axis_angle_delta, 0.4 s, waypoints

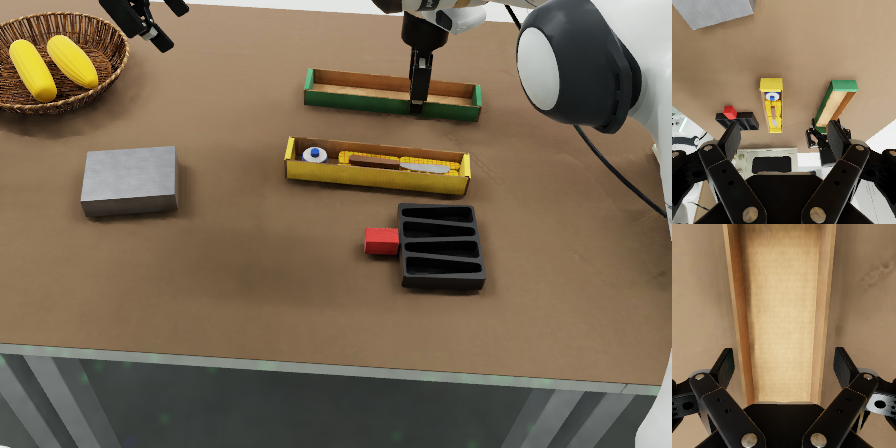R 679 -158 18, -2 -1 -100, -100 8 2, 87. L 550 201 207, -3 -57 -82, 100 -6 0, 87. Camera -246 -17 721, 66 -1 -75, 3 -100 4

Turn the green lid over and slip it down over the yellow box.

right position: 0.1 0.3 -0.9; rotation: 0.42 -0.84 0.35 0.8; gripper: 8.8
left rotation: 0.94 0.09 0.32 0.1; gripper: 8.7
